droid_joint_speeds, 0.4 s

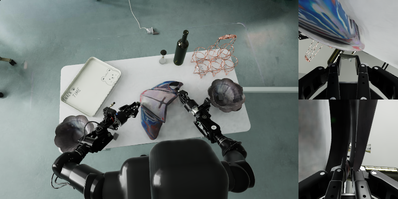R joints 17 -10 47 55 -54 6 22, 480 -150 66, 86 46 -20, 19 6 98, 10. L joints -22 33 -27 -84 95 6 -11, 395 113 96, 64 -68 -35, 46 70 -54, 33. Camera 74 49 1166, 31 -1 -95, -8 -100 -1

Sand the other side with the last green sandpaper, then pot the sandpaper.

[0.00, 0.00, 0.00, 0.00, 0.00, 0.00, 0.00, 1.00, -0.10, -0.26, 0.00, 0.49, -0.07, -0.05, -0.32, 1.00]
